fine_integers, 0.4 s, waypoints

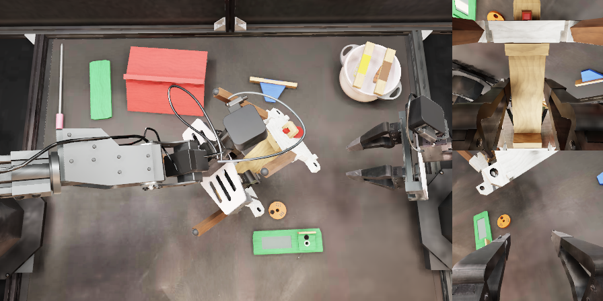R 104 -217 129, -1 84 -54, 93 -18 -32, 46. L 92 -32 132, 12 -62 -78, 86 46 -24, 35. Camera 4 -1 705, 20 1 -98, -1 -100 -1
10390,-21669,12880,-18243,-12548,-6727,4619,9245,-3238,13246,12572,22960,-7192,3451

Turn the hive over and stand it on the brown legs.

10511,-20689,13106,-17758,-12472,-6716,5628,7341,-5576,13464,10947,20531,-10808,0
